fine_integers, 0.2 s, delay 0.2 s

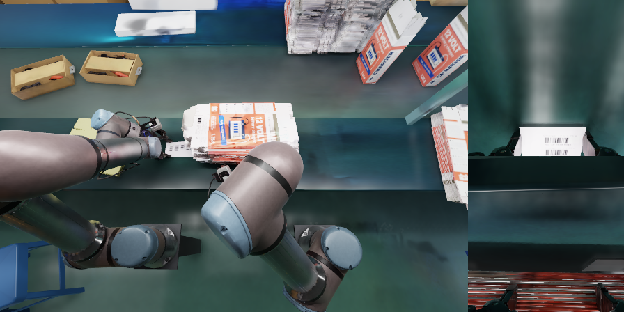R 324 3 58, 89 -3 -46, 3 100 -1, 87. L 408 307 10, 1 -56 -83, 100 2 0, 70. Camera -3 2 907, 39 1 -92, 1 -100 -1
32356,302,5849,191,20495,-292,8742,40792,30677,1038,18569,18978,-5741,7045

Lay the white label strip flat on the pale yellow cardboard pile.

32356,302,5849,191,20495,-292,8736,40691,33863,1115,19229,18439,-5932,3062
